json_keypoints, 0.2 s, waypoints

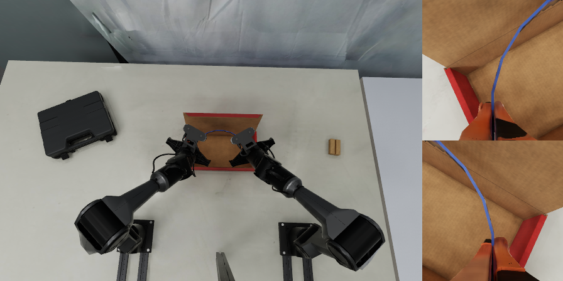R 311 -101 126, 52 15 -84, 48 -87 15, 2. L 309 91 118, 50 -15 -85, -47 -88 -11, 2. Camera 60 22 971, 31 0 -95, 2 -100 0
{"right": {"points": [248.6, -118.2, 227.5, 305.8, -91.4, 124.9, 316.1, -110.1, 128.0]}, "left": {"points": [249.1, 109.2, 220.5, 304.0, 81.2, 116.9, 314.0, 100.2, 119.4]}}

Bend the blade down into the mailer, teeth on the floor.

{"right": {"points": [252.5, -117.7, 223.6, 312.8, -92.5, 122.4, 320.5, -110.8, 124.4]}, "left": {"points": [252.6, 100.3, 218.9, 311.8, 75.5, 117.0, 319.5, 93.9, 119.0]}}
